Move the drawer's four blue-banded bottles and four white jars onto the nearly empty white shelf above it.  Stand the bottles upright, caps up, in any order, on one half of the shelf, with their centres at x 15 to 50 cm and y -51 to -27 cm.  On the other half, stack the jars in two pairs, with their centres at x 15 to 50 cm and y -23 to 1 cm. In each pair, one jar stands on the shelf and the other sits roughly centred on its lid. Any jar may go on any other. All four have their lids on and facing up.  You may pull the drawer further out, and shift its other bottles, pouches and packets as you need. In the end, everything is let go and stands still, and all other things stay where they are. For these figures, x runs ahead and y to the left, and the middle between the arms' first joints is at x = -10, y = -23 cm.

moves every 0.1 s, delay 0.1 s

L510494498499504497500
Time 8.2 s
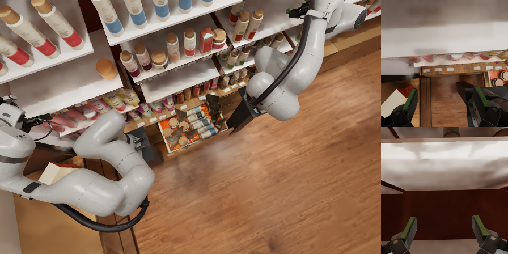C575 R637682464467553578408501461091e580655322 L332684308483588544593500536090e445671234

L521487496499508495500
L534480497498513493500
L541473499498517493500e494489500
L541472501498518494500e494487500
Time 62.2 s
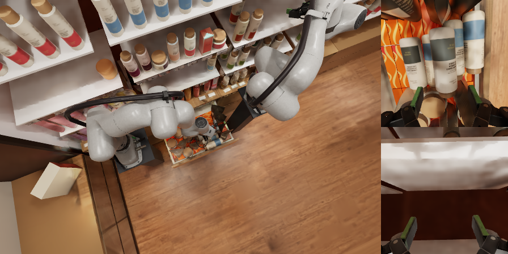C575 R637682464467553578408501461091e580655322 L525828323512599503534499406076e469667311

L508519509502495497500
L509519509502496498500
L511520509502496497500
L512518509502496497500
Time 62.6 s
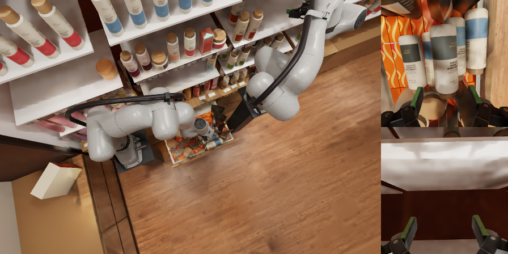C575 R637682464467553578408501461091e580655322 L524830323512599503535499406076e470669310

L512515509502496497500
L512513509502497497500
L512511509502497497500
L512511509502497498500
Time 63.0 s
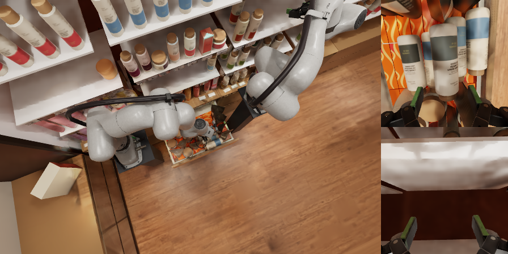C575 R637682464467553578408501461091e580655322 L524832323512599504536499407076e471670310

L511511509502497498500
L510510507502497498500
L507509504
L504505502
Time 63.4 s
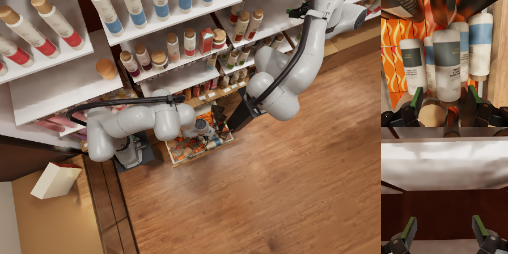C575 R637682464467553578408501461091e580655322 L526834325513599505538500407076e471672310

L501502500
hold
L499496501
L498496500
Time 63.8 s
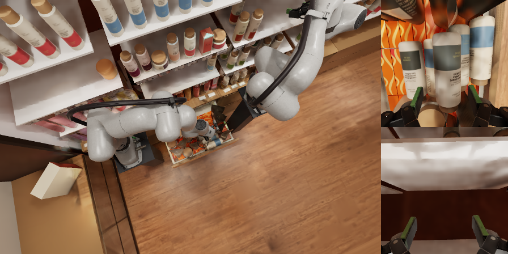C575 R637682464467553578408501461091e580655322 L527835325514599506538500408076e472675309

L498496500
L498496499
L498496499
L498496499
L498496499
L498496499
L499505497
L499514494
L499523493
L499531493
L501530494
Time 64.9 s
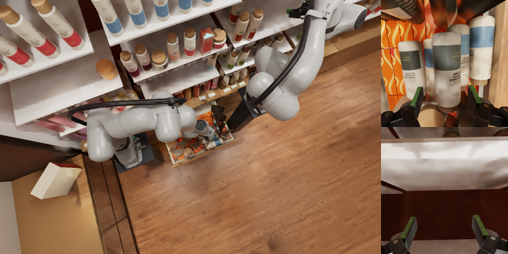C575 R637682464467553578408501461091e580655322 L527836324514599506539500408076e472675309

L504532497
L506530499
L507529500
L507526500
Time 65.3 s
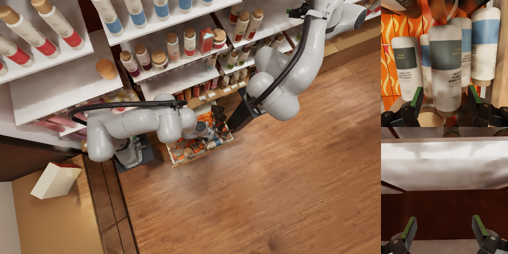C575 R637682464467553578408501461091e580655322 L526841323513599506539500408076e473680308

L506524500
L506523500
L506522499
L505522499
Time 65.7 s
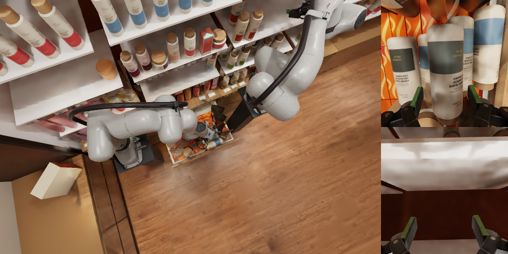C575 R637682464467553578408501461091e580655322 L526845324513599506539500408076e474683308

L505521499
L505519499
L505516499
L505514499
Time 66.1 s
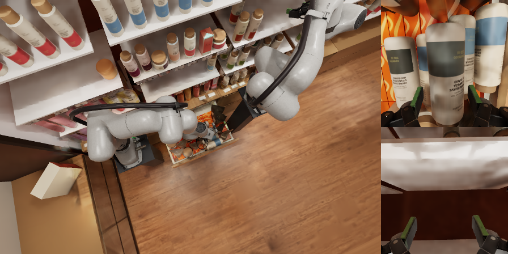C575 R637682464467553578408501461091e580655322 L526847324513599506539500408076e474685308

L505513499
L504512499
L504513499
L503512499
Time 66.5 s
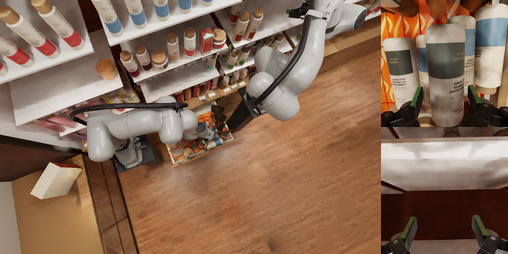C575 R637682464467553578408501461091e580655322 L526848324513599506539500408076e474686309

L503509499
L502505500500501500460
L501501501500500500460
L501498501500500500460
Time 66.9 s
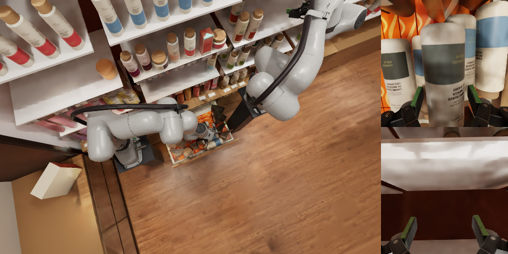C575 R637682464467553578408501461091e580655322 L527851323514599506538500408067e475690309

L500497501500500500460
L500497500499500500460
L500497500499500500460
L500497500
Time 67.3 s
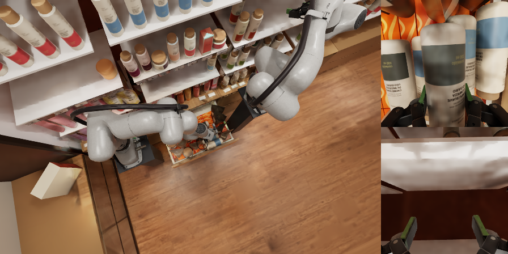C575 R637682464467553578408501461091e580655322 L527851323514599506538500408058e475690309

L500497500
L500497500
L500497500
L500497500
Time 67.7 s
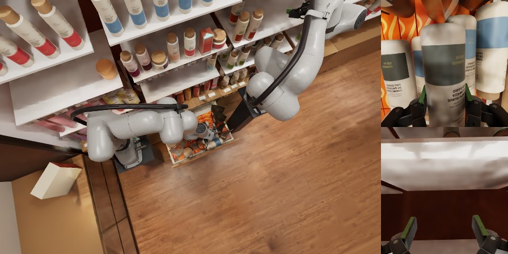C575 R637682464467553578408501461091e580655322 L527851323514599506538500408058e475690309

L499497500
L499497500
L499497500
L499497500
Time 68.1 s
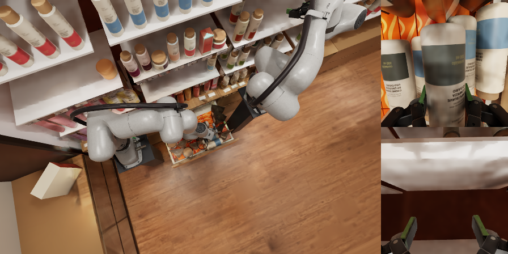C575 R637682464467553578408501461091e580655322 L527851323514599505539499408058e474690310

L499497500
L499497500
L499497500
L498498499
L497498499
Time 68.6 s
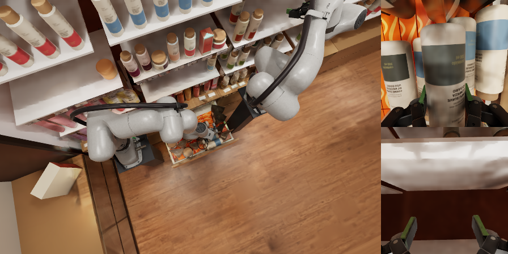C575 R637682464467553578408501461091e580655322 L528851324515599505539499408058e474690310

L497499499
L497499499
L498499499
hold
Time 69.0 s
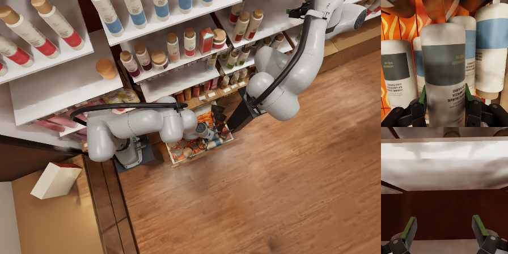C575 R637682464467553578408501461091e580655322 L527851323514599505538499408058e474689310

hold
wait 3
L500496500
L501491500
L500487500
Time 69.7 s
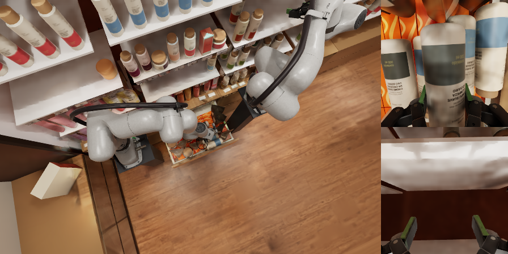C575 R637682464467553578408501461091e580655322 L527850323514599505538499408058e474689310

L500483500
L499482500
L498481500
L496482501501499502490
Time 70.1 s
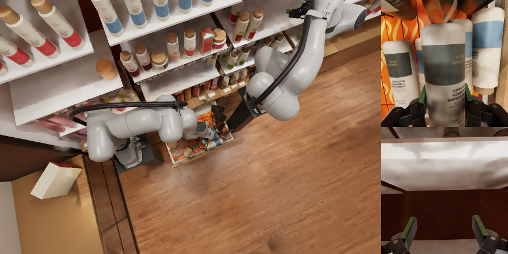C575 R637682464467553578408501461091e580655322 L528846323514599505538499408058e474685310

L495483503501499503490
L491483506502498507490
L488482510503498509490
L485482517504497513490
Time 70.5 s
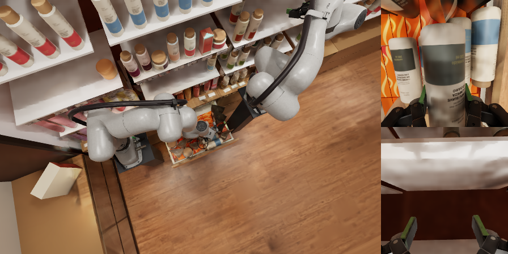C575 R637682464467553578408501461091e580655322 L526842324510599505538501408058e473679310

L483482523504496515490
L487485528502496514490
L493487531501496512490
L502492536498497507490
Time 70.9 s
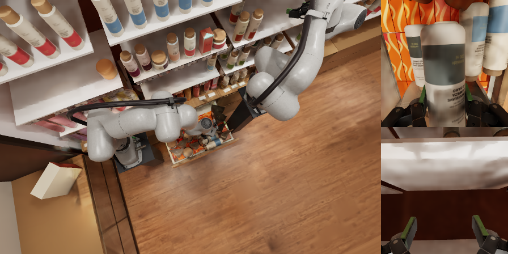C575 R637682464467553578408501461091e580655322 L520836329494600506539508408058e472673309

L509497541496499504490
L512504545494501500490
L512509546492501496490
L507516545492501493490
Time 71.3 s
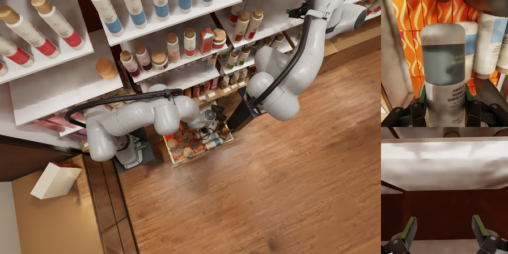C575 R637682464467553578408501461091e580655322 L519833339489599503539507408058e469672317

L503522543492501490490
L497530539495501488490
L495535535498500486490
L490538530503499486490
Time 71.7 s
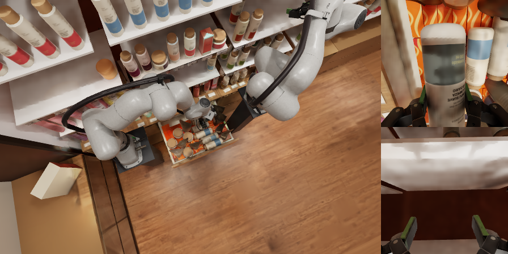C575 R637682464467553578408501461091e580655322 L516835353496600496538498407058e464674332

L486539525506499486490
L486539518507499488490
L486538515508499490490
L492538512507500492490
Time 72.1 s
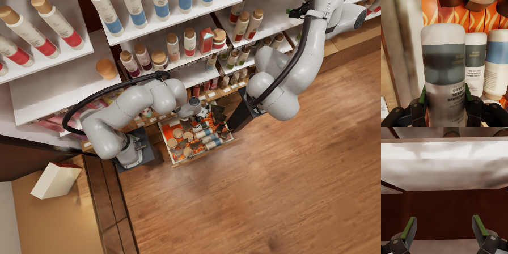C575 R637682464467553578408501461091e580655322 L511844360508600500538497408058e461681339

L497537510506500494490
L502530508504500496490
L507529508503500497490
L510528509503500497490
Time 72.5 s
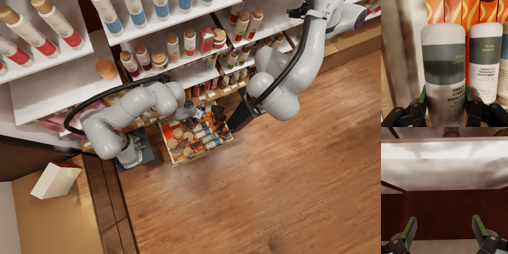C575 R637682464467553578408501461091e580655322 L506851360511599503538498408058e462688340

L510527509503500497490
L509526508503500497490
L508525508503499498490
L508524508503499498490
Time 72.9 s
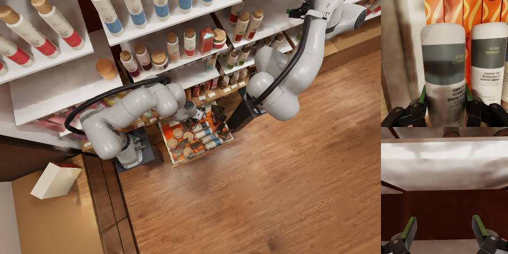C575 R637682464467553578408501461091e580655322 L507854361512599503538498407058e462691340

L507524508503499498490
L507524508503499498490
L506524507503499498490
L506522507503499498490
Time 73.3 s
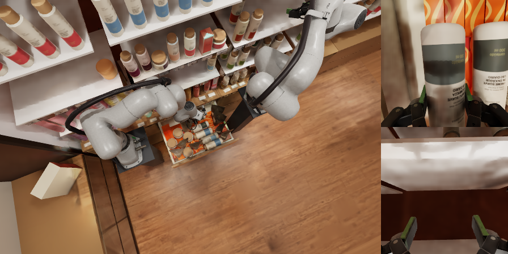C575 R637682464467553578408501461091e580655322 L507857361512599503538498407058e462694340

L506519507503499498490
L507516507503499498490
L507514507503499498490
L506513506503499498490
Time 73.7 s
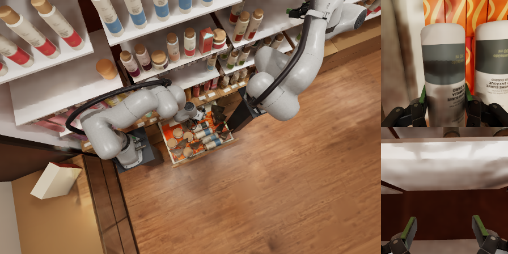C575 R637682464467553578408501461091e580655322 L507859361512599503538499407057e462697340

L506512505502499498490
L505509503
L504505502501499498514
L502501502500499499510
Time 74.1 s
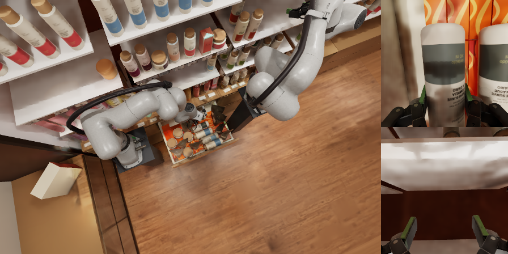C575 R637682464467553578408501461091e580655322 L509862362513599505538500407057e462700339

L500498502500500500510
L499497501500500500506
L497498499
L496498498
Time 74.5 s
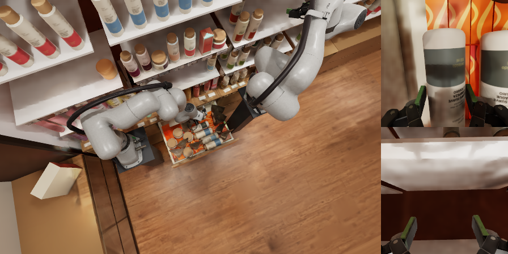C575 R637682464467553578408501461091e580655322 L510863363515599506538500408067e462701339

L495499497
L495499497
L495499497
L496498498
L497498498
L498497499
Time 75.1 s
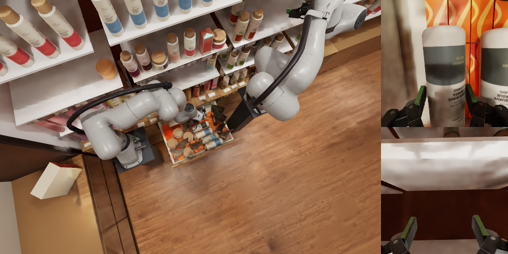C575 R637682464467553578408501461091e580655322 L509863363514599506538500408067e462701339

L499497500
L500497500
L500497501
L500498501
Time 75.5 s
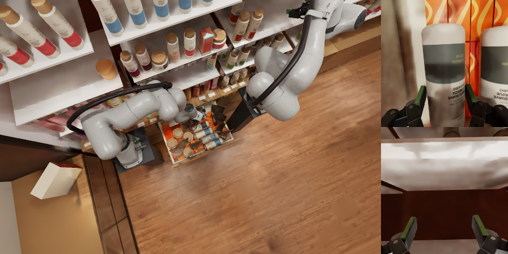C575 R637682464467553578408501461091e580655322 L509863362514599506538500408067e462701339

hold
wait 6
L501493499
L501486499
L501478499
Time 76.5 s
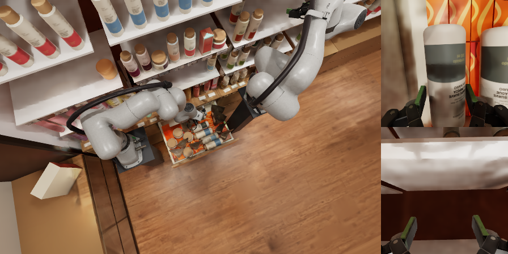C575 R637682464467553578408501461091e580655322 L509862363514599506538500408067e462700339

L500472499
L500469498
L499469497
L502471493501499502500
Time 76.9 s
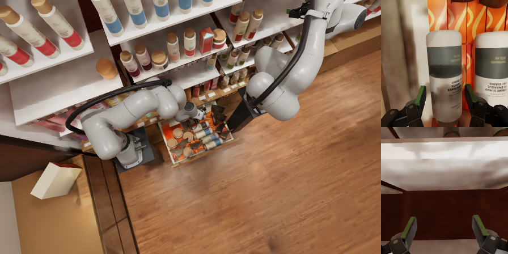C575 R637682464467553578408501461091e580655322 L510855363515599506538500408067e463694339

L505473489502498502500
L510476482504498503500
L515480478505497505500
L518483475506497505500
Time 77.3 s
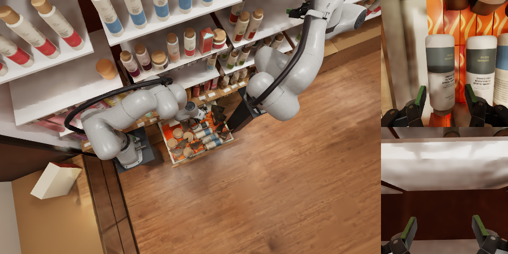C575 R637682464467553578408501461091e580655322 L512848360514599507540501408067e464687335

L520485474506496505500
L519486474505497504483
L516486475504497503483
L512486472500499500483
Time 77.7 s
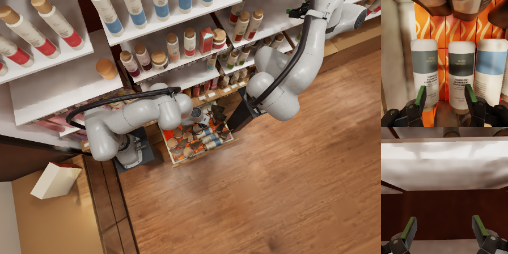C575 R637682464467553578408501461091e580655322 L518844351510599512542506409059e470683323

L509485470497501498500
L509487466495501497500
L511490464495501496500
L511493471496501497500
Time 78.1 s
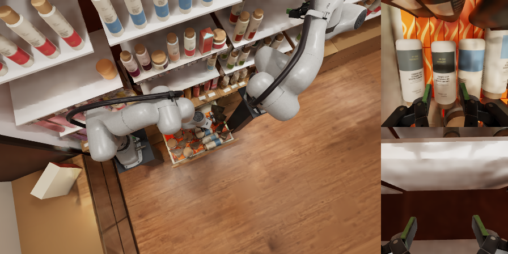C575 R637682464467553578408501461091e580655322 L521841342511599510541504409050e471679318

L509499473497501497500
L508503477
L507505479
L506510483
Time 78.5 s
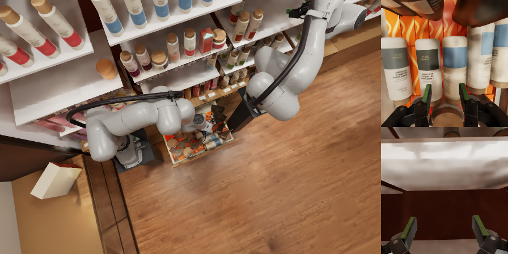C575 R637682464467553578408501461091e580655322 L522840335512599506540501408050e471678317

L506513486
L506515490500501498500
L505515494
L506517497
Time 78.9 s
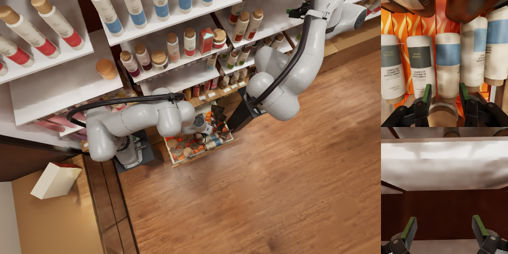C575 R637682464467553578408501461091e580655322 L522841331512599505540500408050e472679315

L507518498
L509519498
L510520499
L512519499
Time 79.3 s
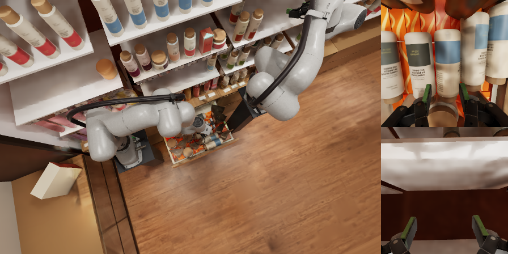C575 R637682464467553578408501461091e580655322 L521843330512599505539500408050e472680315

L512516499
L513514499
L512512499
L512512499
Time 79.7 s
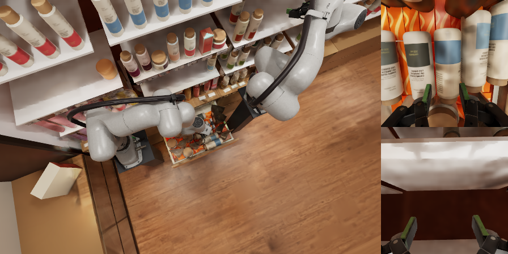C575 R637682464467553578408501461091e580655322 L521844330512599505539500408050e472682315

L512512499
L511511499
L508509499
L505505500
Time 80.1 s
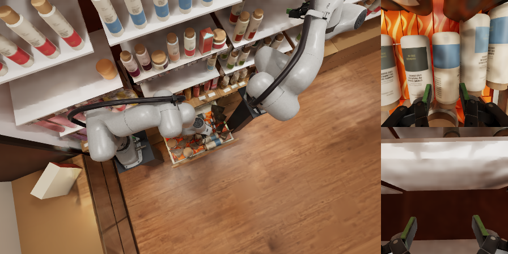C575 R637682464467553578408501461091e580655322 L523846330514599505539500408050e473684315

L502501500
L501498501
L499496501
L499496501
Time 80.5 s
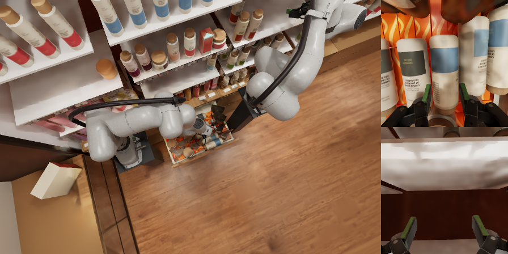C575 R637682464467553578408501461091e580655322 L524848330515599505539499408050e473686315

L498496501
L498497500
L498497500
L498497500
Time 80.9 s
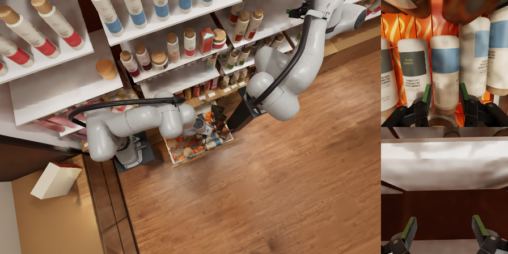C575 R637682464467553578408501461091e580655322 L524848330515599506539499408050e473687315

L498497500
L498497500
L498503500
L498510500500501501500
L498516499
L498523499
L498528500
L500531501
L503527501
L504521502
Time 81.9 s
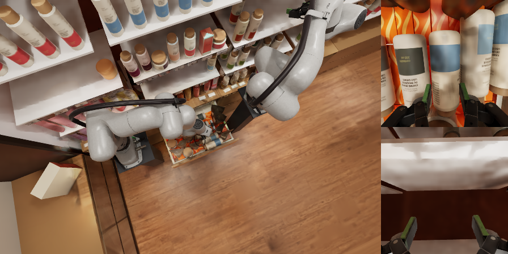C575 R637682464467553578408501461091e580655322 L523852329513599505539500408050e473689314

L505516502
L504512502
L504510502
L503510501
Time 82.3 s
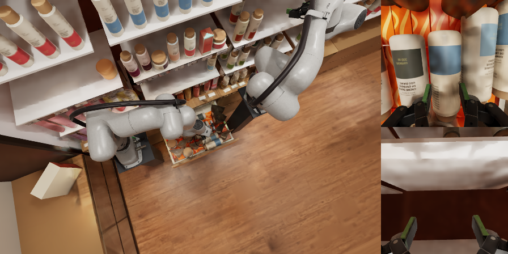C575 R637682464467553578408501461091e580655322 L523854330514599505539500408050e473692315

L500510507501501500516
L496509513500501500516
L494506518500501501515
L492503521
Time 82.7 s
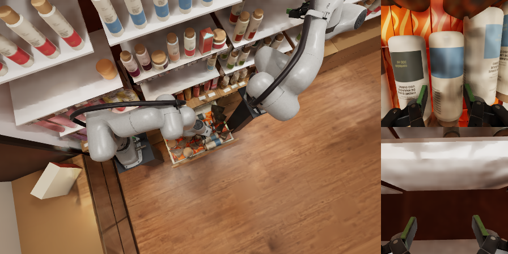C575 R637682464467553578408501461091e580655322 L523856331514599506539500408064e473694315

L493501518
L494501513
L497503504
L499504496
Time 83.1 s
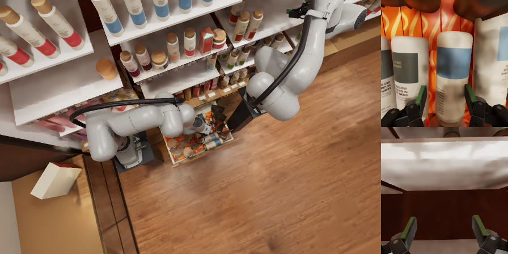C575 R637682464467553578408501461091e580655322 L522856335514599506539500408066e473694318

L500509495
L500512495
L500514495
L499513497
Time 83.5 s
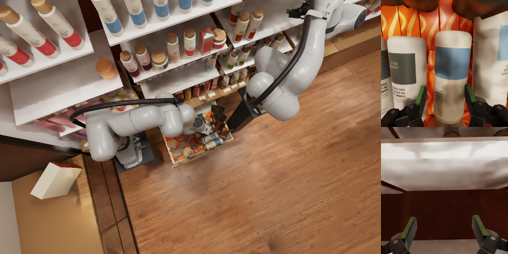C575 R637682464467553578408501461091e580655322 L523857334513599506539500408066e473696318

L499513498
L499513500
L500513500
L500512500
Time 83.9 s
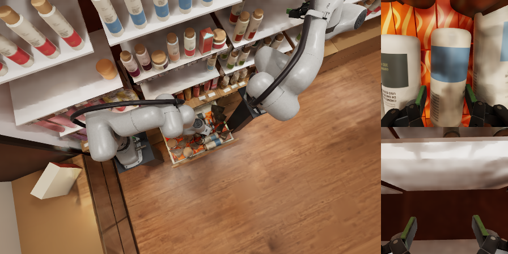C575 R637682464467553578408501461091e580655322 L522861333513599505538500408066e473698317

L500508501
L500505501
L500502501
hold
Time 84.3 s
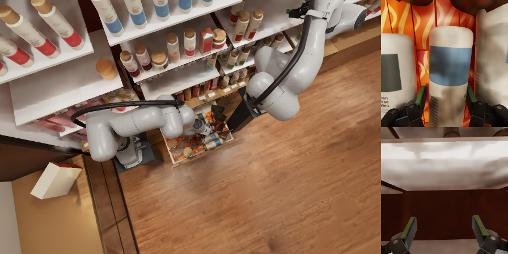C575 R637682464467553578408501461091e580655322 L522863333513599505538500408066e472701317

hold
hold
hold
hold
L500500501500499499460
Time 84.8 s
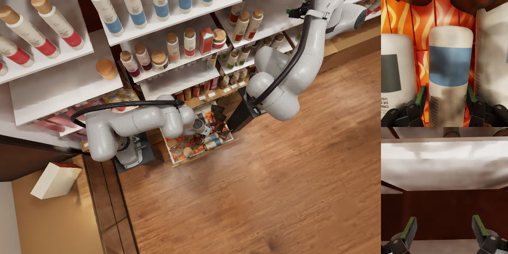C575 R637682464467553578408501461091e580655322 L522863333513599505538500407066e472701318

L500500501500499499460
L500500500500500499460
L500500500500500500460
L500500500500500500460
